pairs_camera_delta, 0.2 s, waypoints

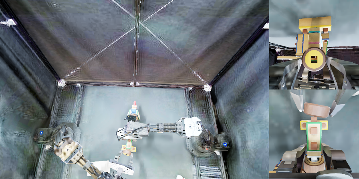R -31 316 1098, -3 52 85, -99 -13 5, 31. L -49 392 1056, 26 -51 82, -95 -26 14, 51. Camera 1246, 2 -44 -90

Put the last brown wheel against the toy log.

R: position x=+0 y=+0 z=+0 grip=-31 | L: position x=+1 y=-10 z=+3 rotation rx=+0.3 ry=-0.5 rz=-0.2 grip=-40
